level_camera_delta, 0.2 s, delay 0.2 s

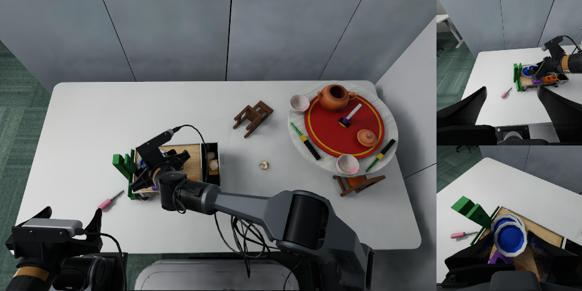R -164 708 267, -36 75 55, 83 -1 56, 64. L -292 571 102, 1 54 84, 100 4 -3, 100. Camera 837, 1 91 41, 100 -1 0

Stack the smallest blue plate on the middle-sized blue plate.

R498497498500499501496 L500500500500500500500
